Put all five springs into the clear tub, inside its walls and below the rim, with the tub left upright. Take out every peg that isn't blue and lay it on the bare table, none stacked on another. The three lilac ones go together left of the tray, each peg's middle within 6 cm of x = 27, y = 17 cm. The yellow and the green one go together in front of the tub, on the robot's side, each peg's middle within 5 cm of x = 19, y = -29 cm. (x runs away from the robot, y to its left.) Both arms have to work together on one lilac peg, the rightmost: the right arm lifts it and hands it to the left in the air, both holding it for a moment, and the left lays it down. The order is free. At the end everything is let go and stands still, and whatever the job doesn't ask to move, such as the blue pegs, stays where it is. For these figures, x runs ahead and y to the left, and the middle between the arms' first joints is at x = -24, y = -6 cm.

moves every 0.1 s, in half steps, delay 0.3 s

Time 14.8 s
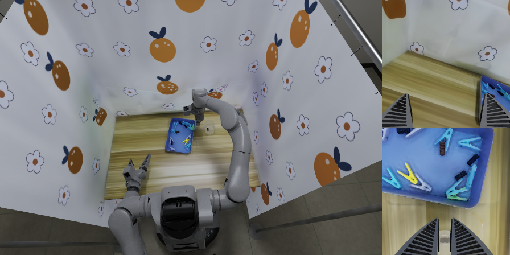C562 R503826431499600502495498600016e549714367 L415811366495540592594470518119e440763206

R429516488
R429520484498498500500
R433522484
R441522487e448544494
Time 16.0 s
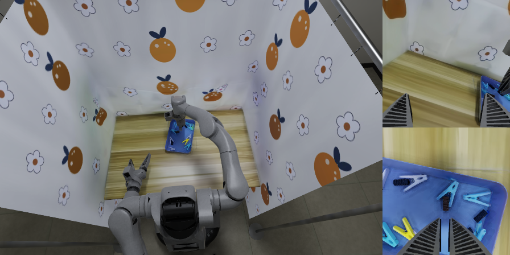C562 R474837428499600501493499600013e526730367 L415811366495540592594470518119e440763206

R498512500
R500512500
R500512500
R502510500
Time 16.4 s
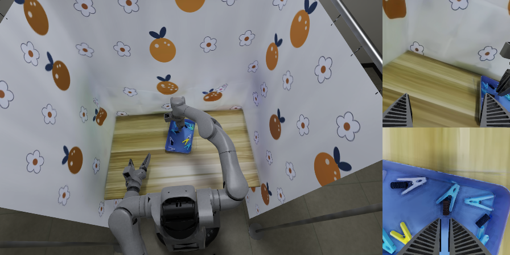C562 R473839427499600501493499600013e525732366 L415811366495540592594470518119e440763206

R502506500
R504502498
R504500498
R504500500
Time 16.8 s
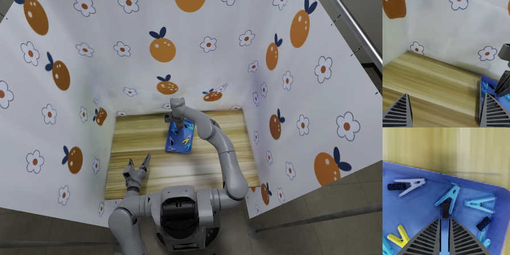C562 R472841428499600502493498600013e524734366 L415811366495540592594470518119e440763206

R504498502
hold
hold
hold
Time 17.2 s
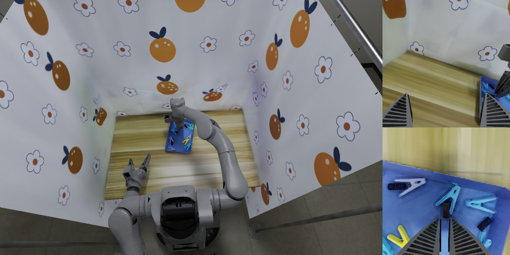C562 R473842427499600501493498600013e524734366 L415811366495540592594470518119e440763206

R500504500
R502508500498498500500
R502512498
R500514498
R498514498
R500516498
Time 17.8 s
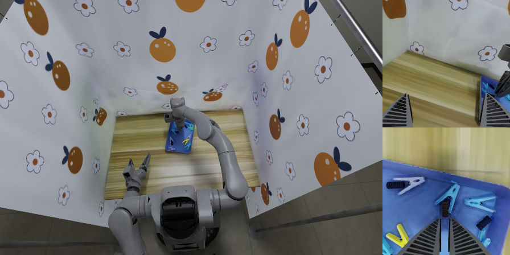C562 R473842428499600501493499600013e523735366 L415811366495540592594470518119e440763206

R500516498
R500514500
R494510499
R492506497
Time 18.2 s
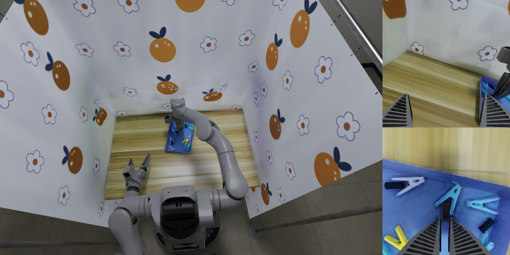C562 R473844427499600501492499600013e523737365 L415811366495540592594470518119e440763206

R492504497
R496504498
R498504498500500500495
R498504498500500500495
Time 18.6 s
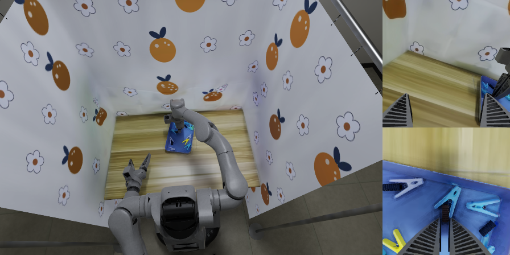C562 R472845428499600501493499600013e522738365 L415811366495540592594470518119e440763206

R500504498
hold
hold
R498498498
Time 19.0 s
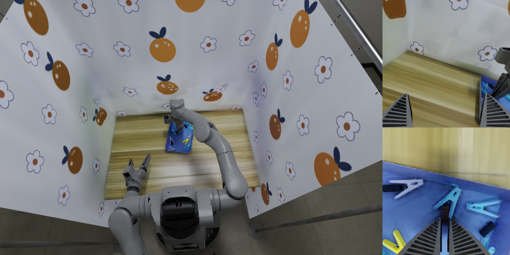C562 R472845428499600501492499600011e521738364 L415811366495540592594470518119e440763206

R498494498
R500486498
R498478502
R496466504
R496460500
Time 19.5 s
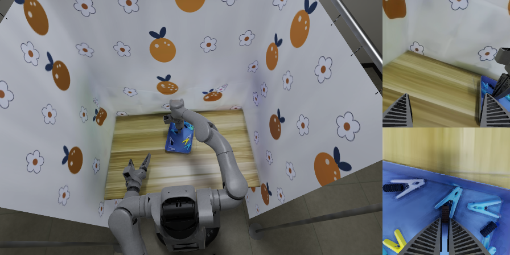C562 R472845427500600501492499600011e521738365 L415811366495540592594470518119e440763206

R496450500
R496444500
R496464500
R498484502
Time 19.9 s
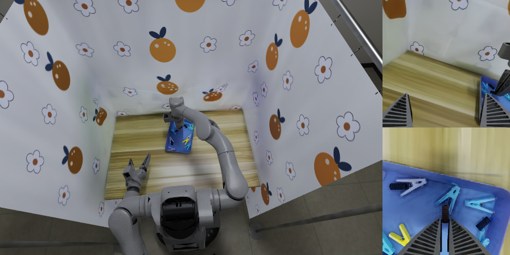C562 R472839427500600501492499600011e523733366 L415811366495540592594470518119e440763206

R496496498
R496496498
R496496500
R496498500
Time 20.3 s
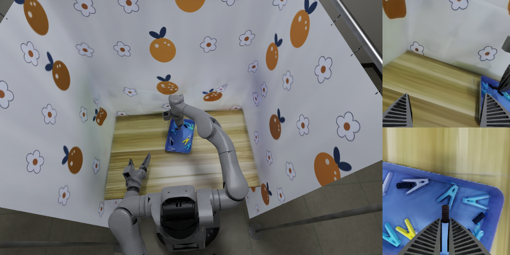C562 R472834427500600501492499600010e524729366 L415811366495540592594470518119e440763206

R496498500
hold
hold
hold
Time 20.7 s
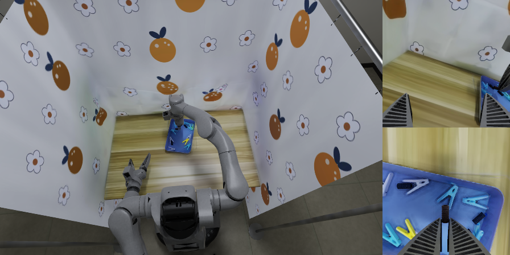C562 R472833427500600501492499600010e524729366 L415811366495540592594470518119e440763206

R526488504500490500500
R554478507500482500500
R575470514502478498500
R577468517502478498500
R575468516502478500500
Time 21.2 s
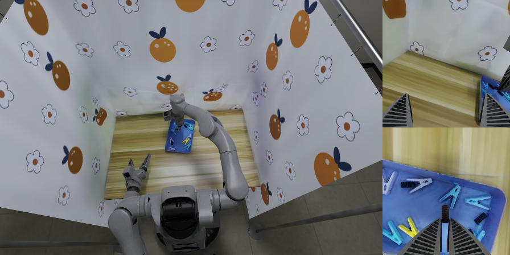C562 R474832426499600500488500599010e527726367 L415811366495540592594470518119e440763206

R549478512502488500500
R549480508502488500500
R563478509500480498500
R575470514500478498500
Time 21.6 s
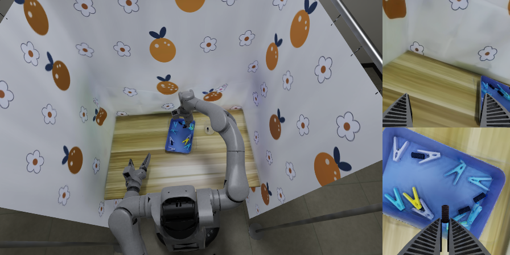C562 R487827429499600501474499597010e541718368 L415811366495540592594470518119e440763206

R549480508500486500500
R552484506502486500500
R568484508500480498500
R577478511500478500500
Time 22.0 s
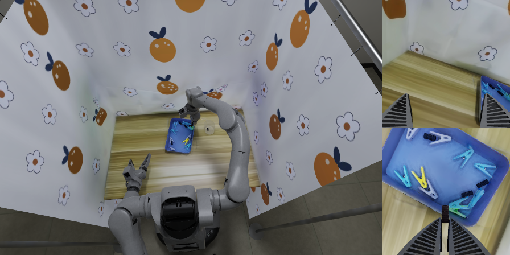C562 R498822430499600500463499593011e549713367 L415811366495540592594470518119e440763206

R552486506500486500500
R554494507500486500500
R568502506500480498500
R582502509500478498500
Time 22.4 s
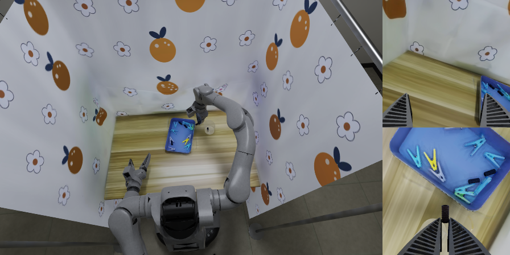C562 R509819431498600501452499588011e558710365 L415811366495540592594470518119e440763206

R554500507500486498500
R536528503500490500500
R532556503500488498500
R534570499500488498500e504530504
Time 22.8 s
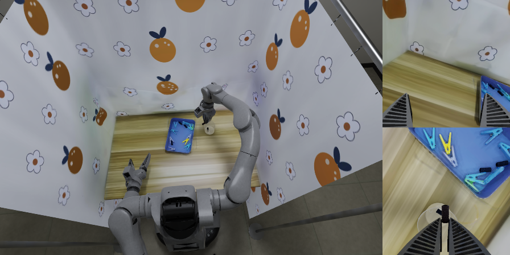C562 R520819433499600501442499581011e564710363 L415811366495540592594470518119e440763206

R522546498498492500500
R510536499
R504540498
R502542496
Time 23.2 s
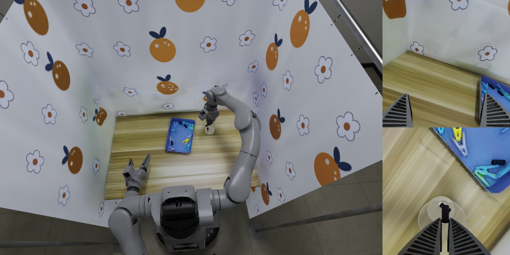C562 R525827433498600501436498577011e566714363 L415811366495540592594470518119e440763206

R504536496
R504530498
R506524499
R506522499
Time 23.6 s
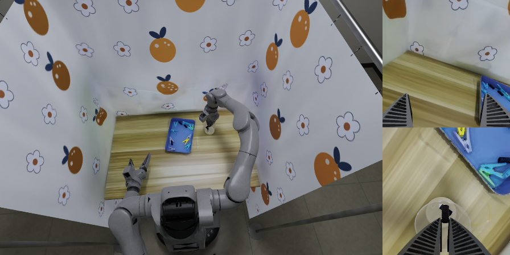C562 R526832433498600500436498576011e565718364 L415811366495540592594470518119e440763206

R504520498
R504518498
R506516499
R506516499
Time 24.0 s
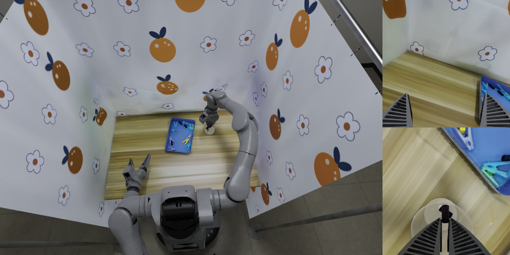C562 R526836433498600500436498577011e565720364 L415811366495540592594470518119e440763206

R504516498
R504512496500498498506
R506508499500498498506
R506506499
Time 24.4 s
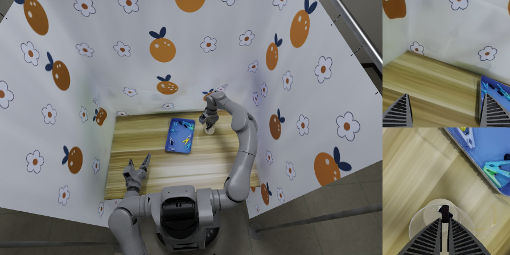C562 R526838433498600500436498577011e564721364 L415811366495540592594470518119e440763206

R508504499
R506506499
R504504498
hold
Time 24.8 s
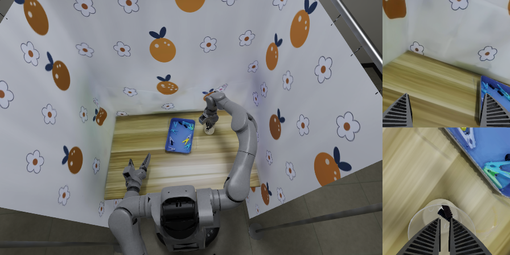C562 R526839433498600500435498576015e564722364 L415811366495540592594470518119e440763206

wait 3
R500486500
R500472500
R500438502
R498412502
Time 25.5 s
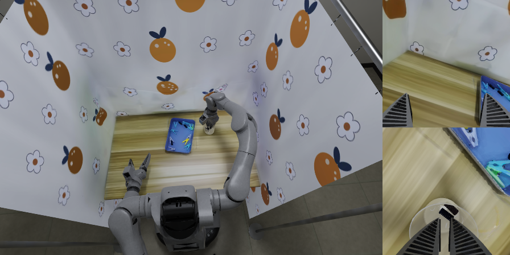C562 R526840433499600500435499576015e564721364 L415811366495540592594470518119e440763206

R469422507504502498505
R441444509506500499505
R433460504
R434486502502500496505
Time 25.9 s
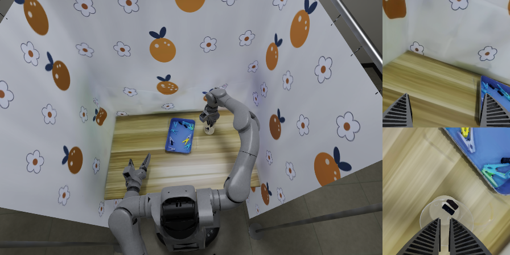C562 R526829433500600500435500576015e565716364 L415811366495540592594470518119e440763206

R429508504504500496505
R422522501504498496500
R444518499
R444518499502500498512
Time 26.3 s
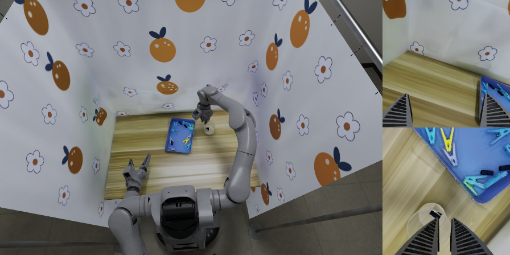C562 R515824434502600504435499576021e559712365 L415811366495540592594470518119e440763206

R434520502502502498512
R420526501502500498507
R446520497
R446520495502500498500
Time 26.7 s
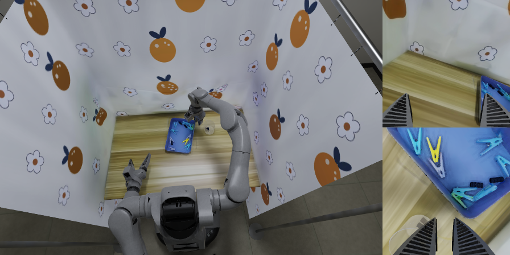C562 R503827435505600506434498575029e550715367 L415811366495540592594470518119e440763206

R440520499502500496500
R434520496
R446518495500498498500
R468512493
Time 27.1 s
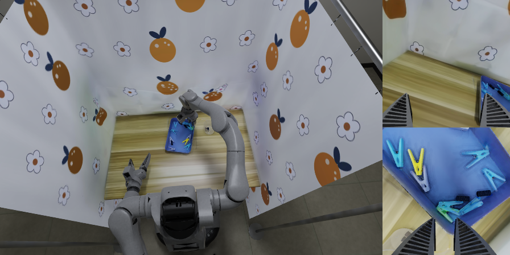C562 R494831436506599509434498575032e542719368 L415811366495540592594470518119e440763206

R480516496
R486520501
R484522497500500500500e480514496
R484518495e482510496
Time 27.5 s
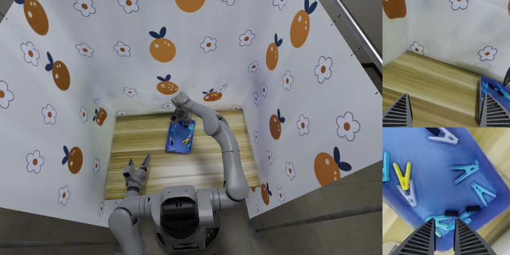C562 R484835436508599510433498574032e532726368 L415811366495540592594470518119e440763206

R484512499
R488510499
R490512497
R492510497
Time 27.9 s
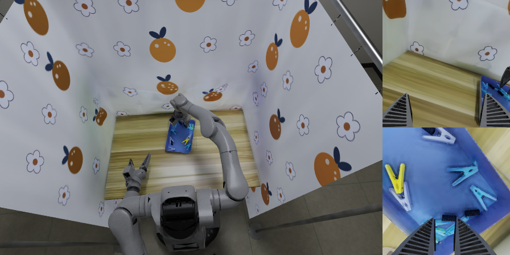C562 R482838436509599510433498574032e529729367 L415811366495540592594470518119e440763206

R492510495500500498500
R494510497
R498506498
hold
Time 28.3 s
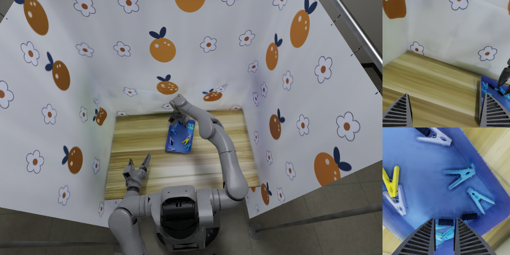C562 R480840437508599511433497574032e527731367 L415811366495540592594470518119e440763206

hold
hold
hold
R502504498
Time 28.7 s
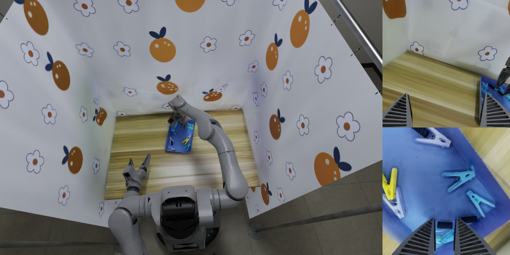C562 R480841437509599511433498574032e526733366 L415811366495540592594470518119e440763206

R502508500
R500510500
R500510500
R500512500
R500512500
R500512500
R500512500
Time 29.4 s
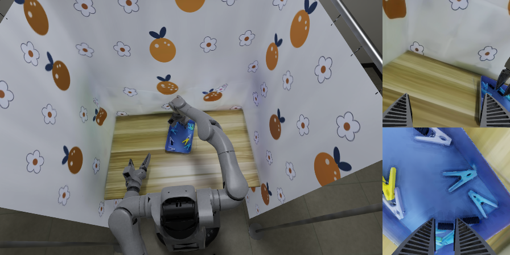C562 R480843437509599511434498575032e526734366 L415811366495540592594470518119e440763206

R502508502
R502506504
R502502504
R502502500
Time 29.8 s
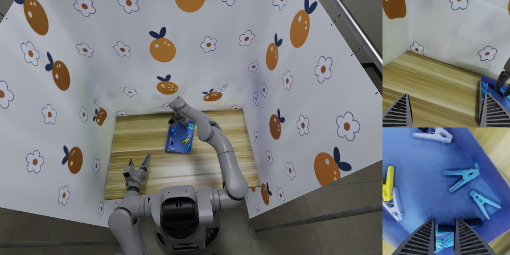C562 R481845437509599511434498575032e526736366 L415811366495540592594470518119e440763206

hold
hold
R500500500500500500491
R500500500500500500491
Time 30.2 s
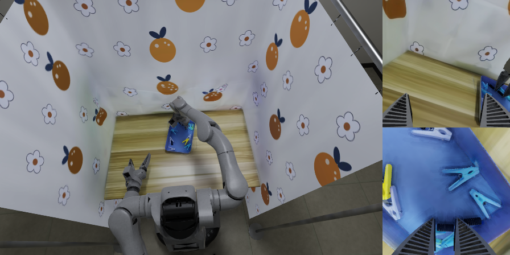C562 R481845437509599511434498575032e525737366 L415811366495540592594470518119e440763206

R500500500500500500494
hold
hold
hold
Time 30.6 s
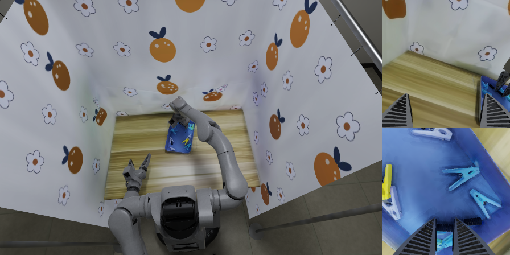C562 R481845437509599511433498575027e525737366 L415811366495540592594470518119e440763206

R500496500500500500506
R500492500
R500484500
R498474502
R496464502
R494458499
R492450499
